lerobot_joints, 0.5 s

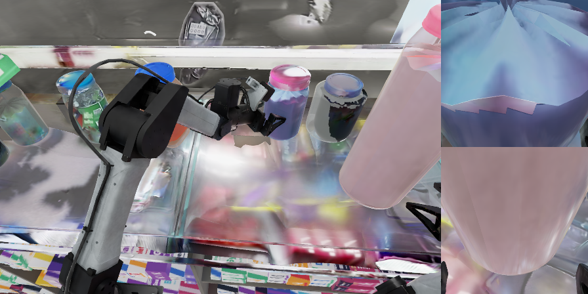R joints -66 109 58 -61 -64 -115, 239 -417 92, 75 51 -41, 57 -83 0, 98. L joints -26 135 85 32 30 9, 520 -94 101, 53 -80 -27, -84 -55 0, 98. Camera -82 -5 568, 68 9 -72, 8 -100 -4
{"right_j1.pos": -66.4, "right_j2.pos": 108.7, "right_j3.pos": 57.6, "right_j4.pos": -61.0, "right_j5.pos": -63.9, "right_j6.pos": -114.7, "right_grip.pos": 100, "left_j1.pos": -26.0, "left_j2.pos": 134.6, "left_j3.pos": 84.5, "left_j4.pos": 32.0, "left_j5.pos": 29.6, "left_j6.pos": 9.2, "left_grip.pos": 100}

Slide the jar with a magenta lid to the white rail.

{"right_j1.pos": -66.4, "right_j2.pos": 108.6, "right_j3.pos": 57.4, "right_j4.pos": -60.9, "right_j5.pos": -63.9, "right_j6.pos": -114.4, "right_grip.pos": 100, "left_j1.pos": -26.4, "left_j2.pos": 136.4, "left_j3.pos": 86.4, "left_j4.pos": 32.0, "left_j5.pos": 27.9, "left_j6.pos": 8.1, "left_grip.pos": 100}
